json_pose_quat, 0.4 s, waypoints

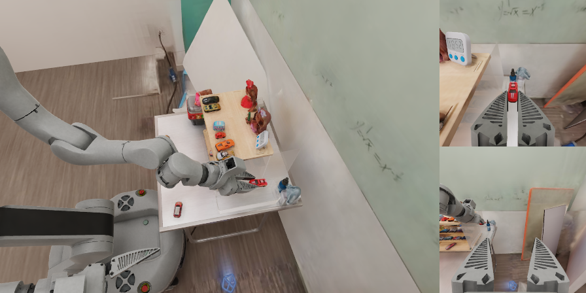R 338 -274 313, 93 -4 -37, -3 -100 1, 119. L 668 -30 180, 73 3 -68, 4 -100 -1, 26. Camera 482 -331 963, 11 52 -85, 98 -21 0
{"right": {"position": [0.338, -0.274, 0.313], "rotation": [0.014, 0.828, -0.010, 0.561], "gripper": 0.119}, "left": {"position": [0.668, -0.030, 0.180], "rotation": [0.010, -0.917, -0.015, -0.398], "gripper": 0.026}}

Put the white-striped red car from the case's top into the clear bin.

{"left": {"position": [0.686, -0.029, 0.111], "rotation": [0.008, -0.933, -0.018, -0.360], "gripper": 0.013}}
